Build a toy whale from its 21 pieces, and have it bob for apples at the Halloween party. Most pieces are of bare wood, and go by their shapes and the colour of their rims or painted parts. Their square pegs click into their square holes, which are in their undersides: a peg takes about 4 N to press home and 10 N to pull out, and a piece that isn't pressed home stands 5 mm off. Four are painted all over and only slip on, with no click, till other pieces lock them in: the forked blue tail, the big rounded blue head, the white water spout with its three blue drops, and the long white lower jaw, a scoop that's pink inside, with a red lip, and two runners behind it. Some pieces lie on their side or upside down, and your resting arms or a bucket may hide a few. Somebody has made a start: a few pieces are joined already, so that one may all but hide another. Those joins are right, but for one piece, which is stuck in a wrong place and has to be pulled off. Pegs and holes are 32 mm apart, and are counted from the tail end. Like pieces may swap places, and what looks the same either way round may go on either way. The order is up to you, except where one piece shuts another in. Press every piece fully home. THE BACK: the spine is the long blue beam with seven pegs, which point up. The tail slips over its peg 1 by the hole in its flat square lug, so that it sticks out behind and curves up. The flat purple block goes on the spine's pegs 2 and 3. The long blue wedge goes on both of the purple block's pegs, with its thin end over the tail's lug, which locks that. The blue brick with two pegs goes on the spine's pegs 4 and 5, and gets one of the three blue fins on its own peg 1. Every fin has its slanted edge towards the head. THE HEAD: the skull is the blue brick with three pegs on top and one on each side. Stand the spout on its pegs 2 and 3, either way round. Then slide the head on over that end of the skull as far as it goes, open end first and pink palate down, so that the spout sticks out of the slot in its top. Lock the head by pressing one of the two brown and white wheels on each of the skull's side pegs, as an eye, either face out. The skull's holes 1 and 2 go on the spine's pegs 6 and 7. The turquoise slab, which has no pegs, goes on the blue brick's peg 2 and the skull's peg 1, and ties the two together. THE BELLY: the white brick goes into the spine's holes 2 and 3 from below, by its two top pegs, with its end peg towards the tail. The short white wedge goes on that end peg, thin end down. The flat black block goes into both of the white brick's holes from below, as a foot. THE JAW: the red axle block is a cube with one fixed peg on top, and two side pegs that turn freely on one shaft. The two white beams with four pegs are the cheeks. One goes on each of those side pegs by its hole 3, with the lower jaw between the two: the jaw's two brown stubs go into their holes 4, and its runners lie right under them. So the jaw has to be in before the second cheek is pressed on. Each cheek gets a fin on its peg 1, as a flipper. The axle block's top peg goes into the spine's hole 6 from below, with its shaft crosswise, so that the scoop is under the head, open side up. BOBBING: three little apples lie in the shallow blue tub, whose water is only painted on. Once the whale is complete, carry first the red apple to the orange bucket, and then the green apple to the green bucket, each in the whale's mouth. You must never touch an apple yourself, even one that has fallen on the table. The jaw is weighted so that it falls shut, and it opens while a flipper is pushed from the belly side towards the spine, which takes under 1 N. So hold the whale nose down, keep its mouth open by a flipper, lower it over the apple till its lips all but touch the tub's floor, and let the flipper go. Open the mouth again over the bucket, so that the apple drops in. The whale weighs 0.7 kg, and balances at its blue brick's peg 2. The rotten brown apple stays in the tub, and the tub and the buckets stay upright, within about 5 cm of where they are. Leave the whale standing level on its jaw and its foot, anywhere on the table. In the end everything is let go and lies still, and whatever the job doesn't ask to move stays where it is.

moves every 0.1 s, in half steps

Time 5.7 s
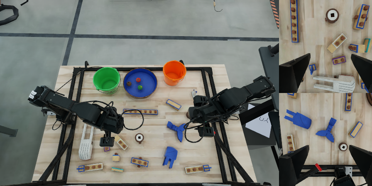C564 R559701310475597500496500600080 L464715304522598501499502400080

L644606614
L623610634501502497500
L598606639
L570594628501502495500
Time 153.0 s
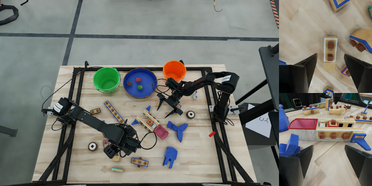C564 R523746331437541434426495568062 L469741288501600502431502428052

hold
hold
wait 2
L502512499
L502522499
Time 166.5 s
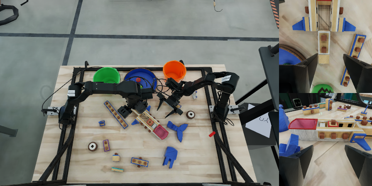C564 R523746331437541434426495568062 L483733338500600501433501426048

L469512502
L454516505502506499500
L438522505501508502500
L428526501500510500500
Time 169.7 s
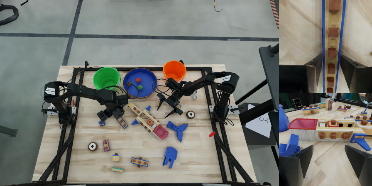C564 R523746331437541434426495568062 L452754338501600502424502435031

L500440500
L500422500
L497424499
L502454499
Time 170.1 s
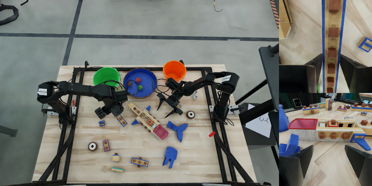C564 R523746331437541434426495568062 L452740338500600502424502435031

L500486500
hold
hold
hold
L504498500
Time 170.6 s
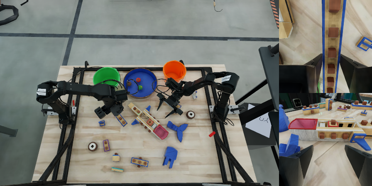C564 R523746331437541434426495568062 L452739338501600502424502435031

L522492501
L544486499499496498490
L563482497499494498490
L579482495500494500490
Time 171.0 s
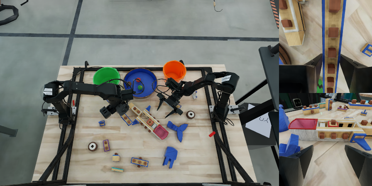C564 R523746331437541434426495568062 L462737338501600502426502433031

L589482493499494498490
L590486490499492498490
L589490489499492498490
L581496484500492500490
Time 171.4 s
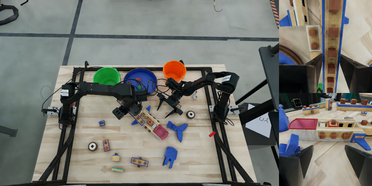C564 R523747331437542434426495568062 L479735337501600502429502430031

L571498483499494498490
L561502484499494498490
L544504488
L526502493
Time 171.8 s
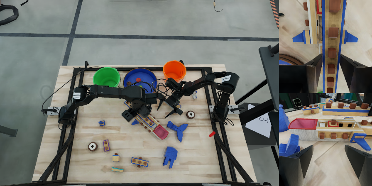C564 R523746331437541434426495568062 L490736334501600502431502427031

L511500496
hold
hold
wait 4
L507502500502498503490
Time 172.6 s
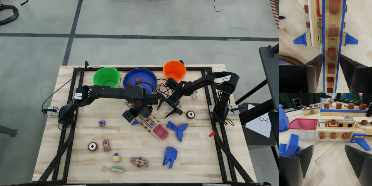C564 R523746331437541434426495568062 L491736334501600502432502427031

L523508503508496505490
L524512502509496507490
L512510500506498506490
L503504501
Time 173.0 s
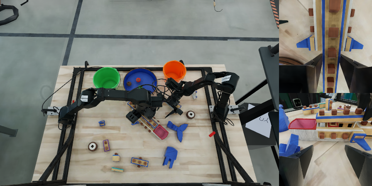C564 R523746331437541434426495568062 L495738334497600506433502426031

hold
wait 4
L500502500
L498506501
L500506500
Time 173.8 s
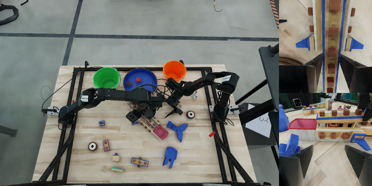C564 R523746331437541434426495568062 L494739334496600506433502426031

L500508500
L502504499
L502506499
L502506499496502493490
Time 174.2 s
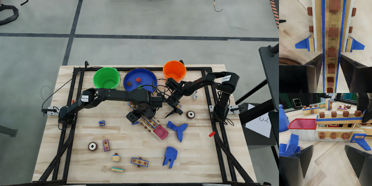C564 R523746331437541434426495568062 L494740334497600506433502426031

L502506499491502489490
L500508500493500492490
L498508501
hold
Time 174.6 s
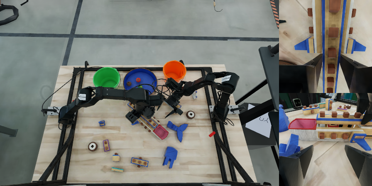C564 R523746331437541434426495568062 L495741334501600502433502426031

L498502501
L497508502
L496512500499500503490
L496512500
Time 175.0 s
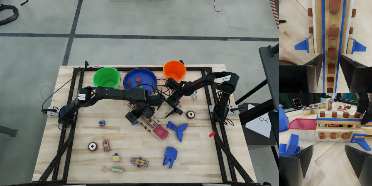C564 R523746331437541434426495568062 L494741334502600502433503426031

L496512500500500504490
L493514500
L493516500500500504490
L493520500500502507490
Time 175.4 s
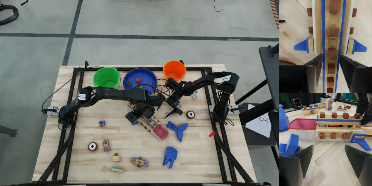C564 R523746331437541434426495568062 L494742334502600502433503426031

L491520501500500507490
L493516500
L493516500
L491520501501500506490
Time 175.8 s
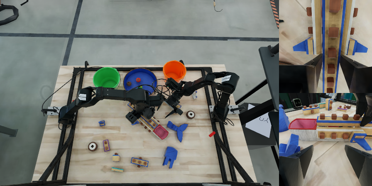C564 R523746331437541434426495568062 L494742334501600502433503426031

L488522500500500507490
L500500500500500500490
hold
L498506501
L498508501
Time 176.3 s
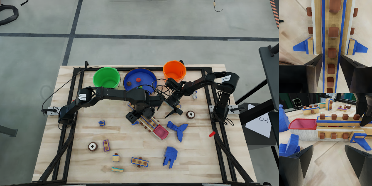C564 R523746331437541434426495568062 L495742334501600502433503426031

L498498501
L499486503500500500490
L499484503
L500484500
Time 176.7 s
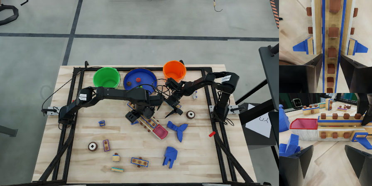C564 R523746331437541434426495568062 L494742334499600502433501426031

L502488499
L502494499
hold
L503496501
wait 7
L500504500
L500510500
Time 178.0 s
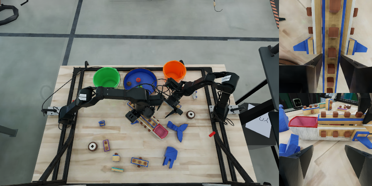C564 R523746331437541434426495568062 L494741334500600503433502426031

L502514499501502497490
L502514499
L501508497500500500519
L499502498500500500519
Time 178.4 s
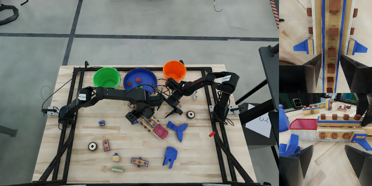C564 R523746331437541434426495568062 L494742334501600503433503426040

L500502500500500500515
L498504501
L498504501
L497504499
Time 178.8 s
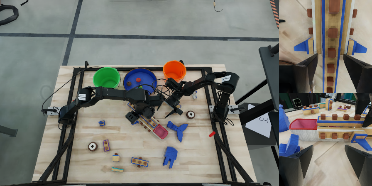C564 R523746331437541434426495568062 L494742334501600503433503426049

L500504500
L500492500
L500480500
L498474501
